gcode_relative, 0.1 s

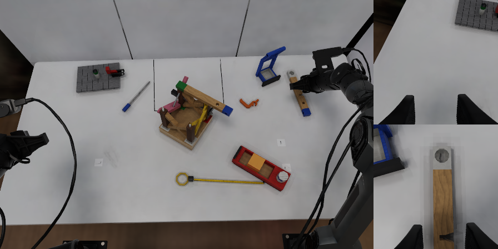R 506 -390 78, 50 6 -86, 14 -99 1, 33. L 240 378 312, 66 20 -72, 29 -96 0, 32. Camera 1 4 861, 43 1 -90, -3 -100 -2

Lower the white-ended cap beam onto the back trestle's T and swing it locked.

T1 G91 G1 X-1.4 Y-0.1 Z0.1 A0.0 B0.0 C0.0 S32.6
T2 G91 G1 X0.0 Y0.0 Z0.0 A0.0 B0.0 C0.0 S32.7
